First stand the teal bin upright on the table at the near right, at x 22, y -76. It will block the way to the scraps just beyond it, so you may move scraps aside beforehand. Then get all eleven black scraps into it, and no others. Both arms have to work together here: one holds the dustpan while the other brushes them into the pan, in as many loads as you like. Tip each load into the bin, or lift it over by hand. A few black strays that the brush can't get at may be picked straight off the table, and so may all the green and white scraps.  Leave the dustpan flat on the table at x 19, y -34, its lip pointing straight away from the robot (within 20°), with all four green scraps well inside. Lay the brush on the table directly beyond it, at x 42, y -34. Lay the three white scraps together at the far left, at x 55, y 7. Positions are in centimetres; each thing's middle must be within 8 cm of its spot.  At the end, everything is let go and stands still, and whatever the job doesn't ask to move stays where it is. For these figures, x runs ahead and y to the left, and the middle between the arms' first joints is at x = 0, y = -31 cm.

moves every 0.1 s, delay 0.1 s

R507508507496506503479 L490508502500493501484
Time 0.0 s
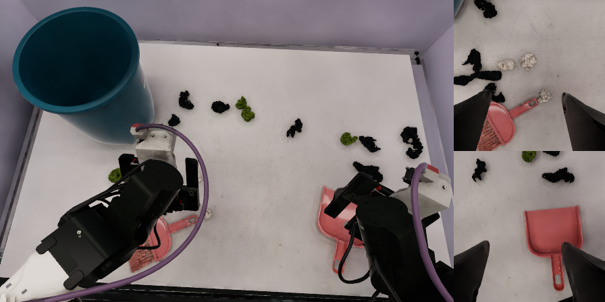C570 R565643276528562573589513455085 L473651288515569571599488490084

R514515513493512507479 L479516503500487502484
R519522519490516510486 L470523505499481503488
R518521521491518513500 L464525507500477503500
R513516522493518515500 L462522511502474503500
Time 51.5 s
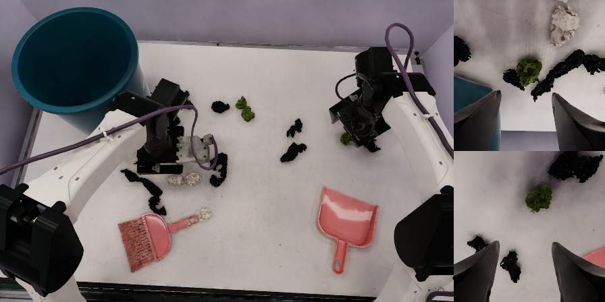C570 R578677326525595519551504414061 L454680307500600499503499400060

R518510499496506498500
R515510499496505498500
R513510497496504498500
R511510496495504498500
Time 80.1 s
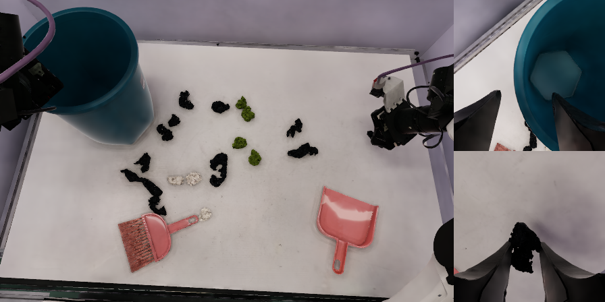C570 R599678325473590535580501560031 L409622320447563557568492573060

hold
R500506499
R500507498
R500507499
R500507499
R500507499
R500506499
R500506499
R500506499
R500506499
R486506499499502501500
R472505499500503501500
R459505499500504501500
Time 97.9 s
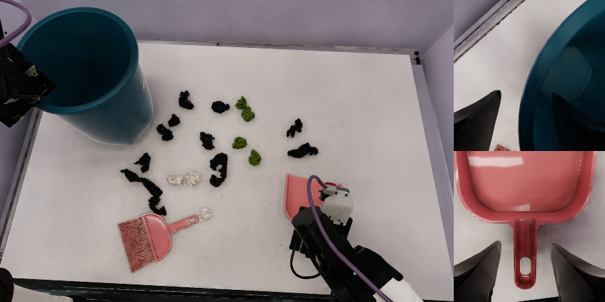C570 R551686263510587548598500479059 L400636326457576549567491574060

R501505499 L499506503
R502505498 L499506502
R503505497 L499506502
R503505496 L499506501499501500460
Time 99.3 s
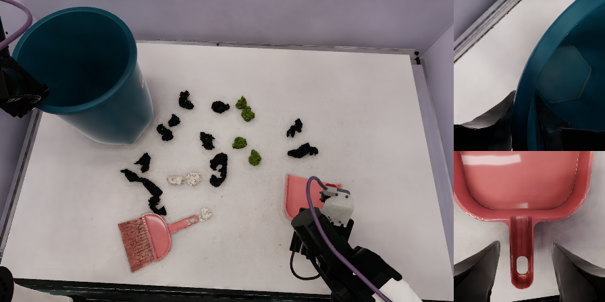C570 R552684261511588547598499478060 L401638327458576550569491572017

R498452493
R500460491 L499501498
R502472493
R504486494
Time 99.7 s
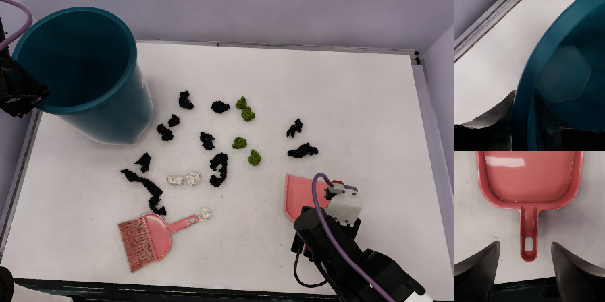C570 R550673261510587549598501478060 L401638327458576550569490572017

R504492495
R501491498
R500491499 L500489498
R499490500 L500477497
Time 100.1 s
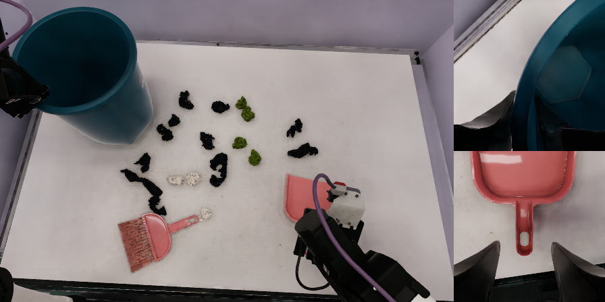C570 R551674259512588547598499478060 L401638327458576550569490572017

R498491501 L501466493
R498492502 L503457491
R499496501 L504461495503500500490
L505460495506501500490
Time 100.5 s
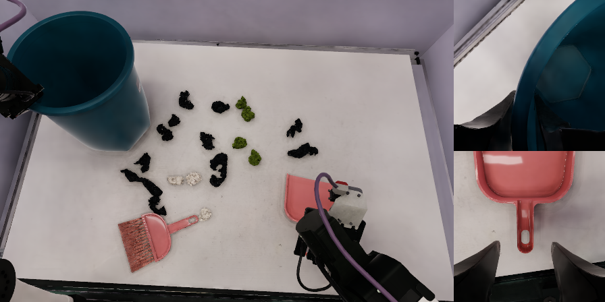C570 R551672259511587548598500478060 L400633322457579543568497573017

L506461497508501500490
L507463498509501500490
L507464501510501500490
L507463503511502500490
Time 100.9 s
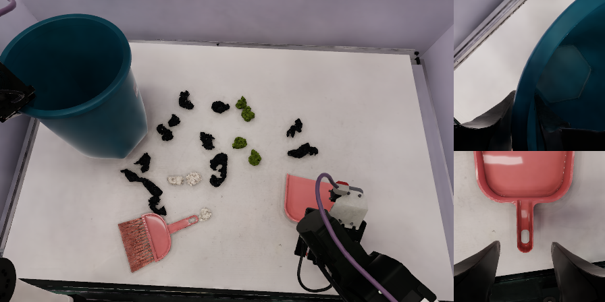C570 R551671259511587548598500478060 L400630318457581540568500574017

L507462503512502500490
L508462504513502500490
L508462504513502500490
L508461503513502500490
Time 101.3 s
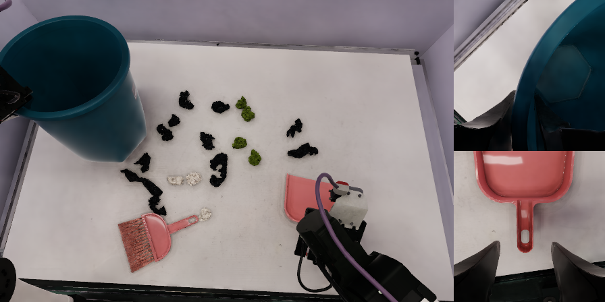C570 R551671259511587548598500478060 L400629317457581539567501574017

L508459502514502500490
L508459503514502500490
L508462504514502500490
L508462505515501500490
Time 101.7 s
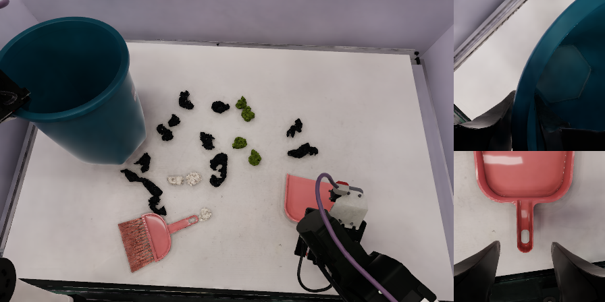C570 R551671259511587548598500478060 L400627315457582538567501574017

L507464507515501500490
L507464507515501500490
L507464507515501500490
L507464508515501500490
L506466507515501500490
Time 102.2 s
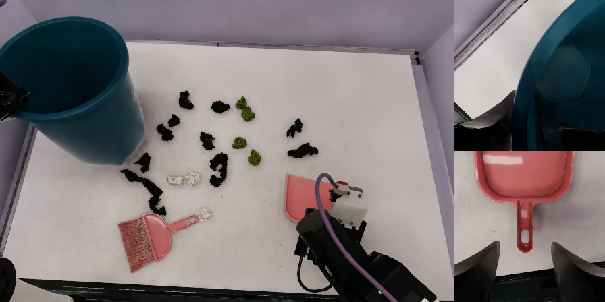C570 R551671259511587548598500478060 L400625315457581540567500574017

L506473506512501500490
L505484505508501499490
L505494508504501499490
L503504509
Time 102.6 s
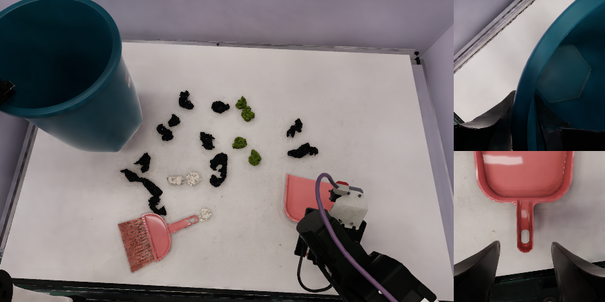C570 R551671259511587548598500478060 L401616315456576548567492574017

L502508507
L501508506
L500508506
L499508505
